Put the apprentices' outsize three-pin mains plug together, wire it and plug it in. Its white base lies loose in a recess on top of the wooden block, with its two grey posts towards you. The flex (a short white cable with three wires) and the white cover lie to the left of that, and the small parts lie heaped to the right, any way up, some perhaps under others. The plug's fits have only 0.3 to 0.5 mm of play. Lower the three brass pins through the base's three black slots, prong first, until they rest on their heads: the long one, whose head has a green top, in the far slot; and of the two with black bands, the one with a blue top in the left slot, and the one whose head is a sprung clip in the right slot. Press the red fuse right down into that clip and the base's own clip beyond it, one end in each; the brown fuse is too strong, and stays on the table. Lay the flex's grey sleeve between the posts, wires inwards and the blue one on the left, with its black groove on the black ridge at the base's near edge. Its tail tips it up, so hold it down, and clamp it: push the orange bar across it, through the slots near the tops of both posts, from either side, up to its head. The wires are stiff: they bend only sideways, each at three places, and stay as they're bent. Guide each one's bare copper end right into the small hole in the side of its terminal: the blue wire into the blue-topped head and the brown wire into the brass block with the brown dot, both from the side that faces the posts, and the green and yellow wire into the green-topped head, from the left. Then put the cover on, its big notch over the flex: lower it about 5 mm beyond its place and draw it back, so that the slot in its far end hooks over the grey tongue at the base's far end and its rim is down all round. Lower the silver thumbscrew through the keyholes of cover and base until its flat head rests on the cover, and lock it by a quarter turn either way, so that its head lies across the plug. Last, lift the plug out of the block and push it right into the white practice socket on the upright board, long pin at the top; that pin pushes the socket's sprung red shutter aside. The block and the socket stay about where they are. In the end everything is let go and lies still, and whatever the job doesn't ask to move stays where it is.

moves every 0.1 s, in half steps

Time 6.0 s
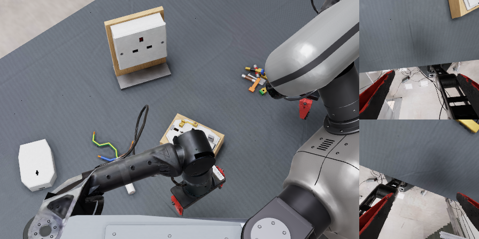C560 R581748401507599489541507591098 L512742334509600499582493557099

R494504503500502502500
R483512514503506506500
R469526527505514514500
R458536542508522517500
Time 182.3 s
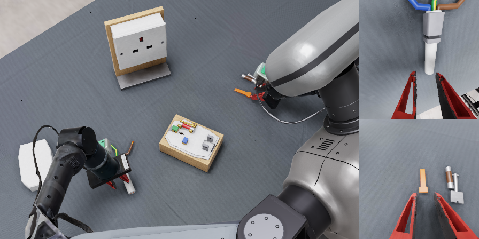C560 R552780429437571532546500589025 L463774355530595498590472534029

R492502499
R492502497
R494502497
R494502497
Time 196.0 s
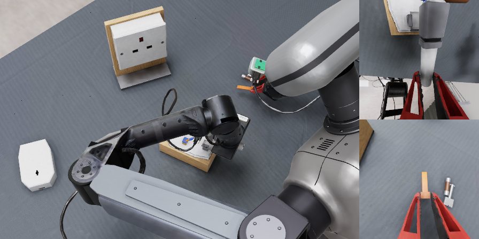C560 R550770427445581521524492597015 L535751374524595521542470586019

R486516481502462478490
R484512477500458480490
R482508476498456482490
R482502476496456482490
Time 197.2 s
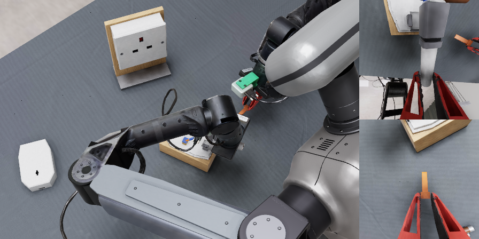C560 R544766409471590466436509577015 L535751374524595521542470586019

R472462481489474507490
R476466482489480507490
R479470486493484507490
R483478490494488505490
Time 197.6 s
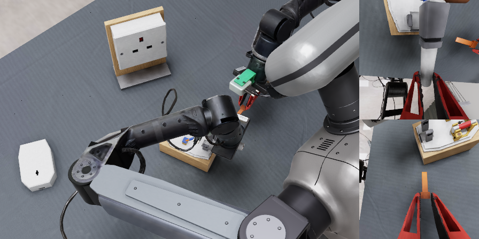C560 R541760405473586456426511566015 L535751374524595521542470586019

R485486495496494504490
R490494499
R496498500
hold
hold
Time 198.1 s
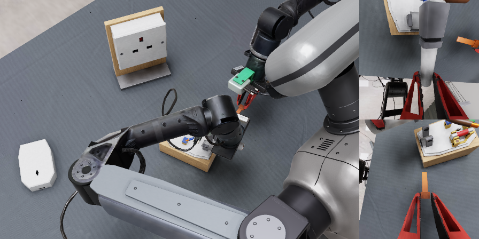C560 R540758405473585455425511565015 L535751374524595521542470586019

hold
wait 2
R498502498498498500490
R491504493494492505490
R481508488491486507490
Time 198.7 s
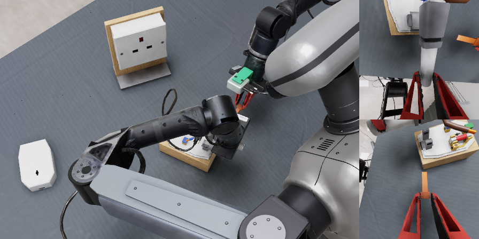C560 R538758404472583452422510562015 L535751374524595521542470586019

R474514482487482509490
R468516477483480514490
R463518475481482516490
R464518479484484518490
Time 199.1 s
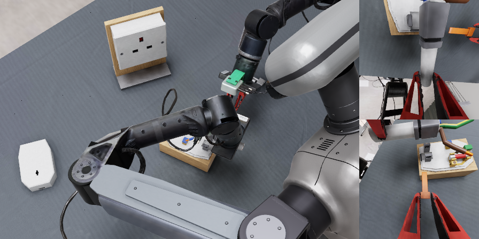C560 R531760401471574440413505549015 L535751374524595521542470586019

R466516483486488518490
R473514487489492513490
R483512490493496507490
R493508493
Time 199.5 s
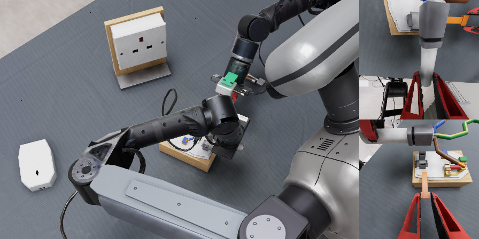C560 R526762400468568434410500544015 L535751374524595521542470586019

R499504494
R502504496
R504504498
R504504498
R504504498
hold
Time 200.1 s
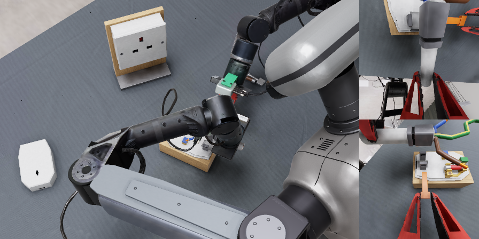C560 R526762399468568434410501544015 L535751374524595521542470586019

hold
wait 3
R497500494 L498508500
R497502488 L496516500
R497502488 L498516498
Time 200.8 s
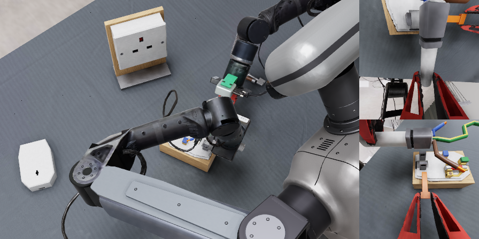C560 R525763399468568434410501544015 L536752374524595521543470585019

R497502488 L496518498498498500490
R495502488 L494520501498496500490
R497500488 L494516499
R497500488 L494514499
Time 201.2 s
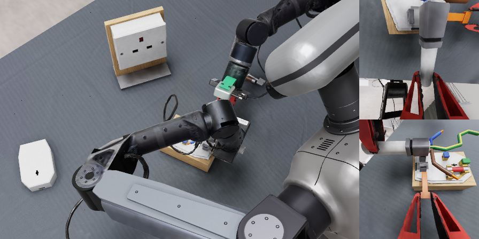C560 R525763398468568434410501545015 L536755374525595521542470586019

R497502488 L494518501498498500490
R497500488 L494516499
R499500490 L496514498
R499498494 L494514501
